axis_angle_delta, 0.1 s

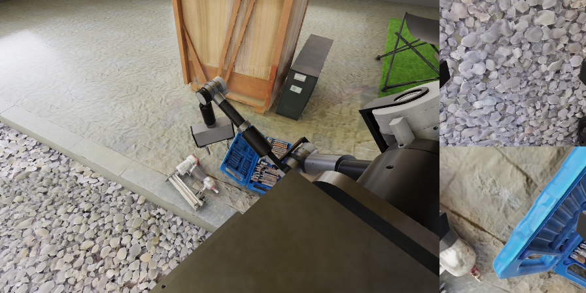R 544 -424 132, -5 -17 -98, -48 -86 18, 79. L 531 415 212, -1 0 -100, -1 -100 0, 82. Base. Head -42 50. Camera 126 -53 822, 48 -43 -77, -67 -74 0

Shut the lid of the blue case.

right position: -0.9 -4.7 2.5; rotation: -0.21 0.33 -0.92 21.2; gripper: 7.9
left position: 0.0 0.0 0.0; rotation: 0.72 0.58 0.37 0.1
base: 0.0 0.0 0.0
head: 0.1 0.0
